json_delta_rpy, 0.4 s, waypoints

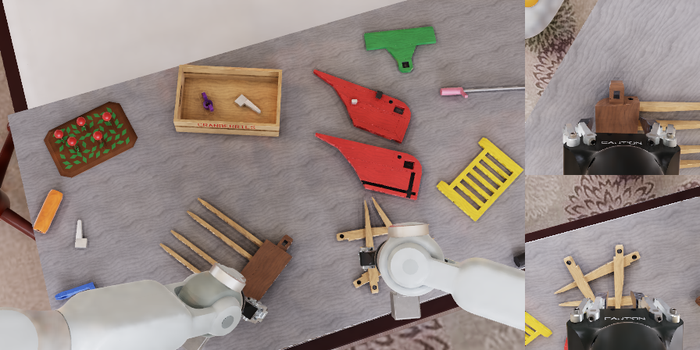R 395 -265 153, 26 -5 -96, 18 98 0, 37. L 389 -6 106, 17 -20 -97, 78 63 0, 74. Camera 164 15 1458, 32 -8 -95, -25 -97 0

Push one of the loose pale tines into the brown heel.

{"right": {"position": {"x": 4.0, "y": -0.6, "z": -10.3}, "rotation": {"roll": 0.6, "pitch": 0.1, "yaw": -0.4}}, "left": {"position": {"x": -0.8, "y": 0.5, "z": 0.3}, "rotation": {"roll": 0.1, "pitch": 0.3, "yaw": -0.3}, "grip": 0.74}}
